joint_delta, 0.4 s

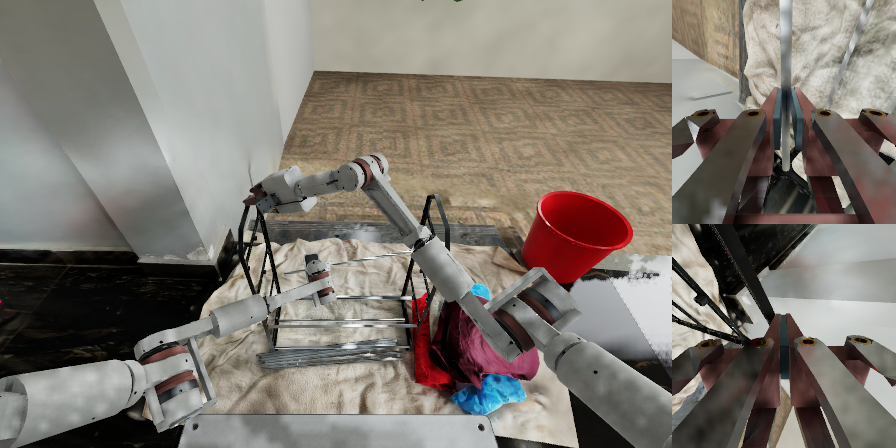R joints 152 -102 -126 -60 44 62 -106, 678 205 561, 44 71 -54, 29 46 84, 0. L joints -120 -106 148 -39 21 58 8, 751 92 197, 58 13 -80, -78 -18 -60, 8. Torso joints 106. Base. Camera 113 1 1051, 71 0 -71, 0 -100 0

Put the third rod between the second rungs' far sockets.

R510496497510498516502500 L510518508481499479520492 B500500500
